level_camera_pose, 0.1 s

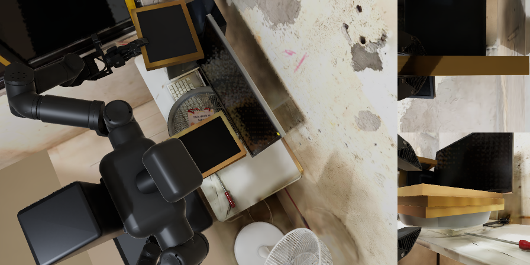R -74 1379 33, 43 -5 90, 0 100 6, 85. L -217 1115 625, 89 0 45, 0 -100 1, 27. Camera 1475, 0 98 22, 100 0 0
R482845258543495590500600506085 L446779406589500545500400501027

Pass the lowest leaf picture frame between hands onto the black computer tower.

R482845258543495590500600506086 L446779407589500545500400500000
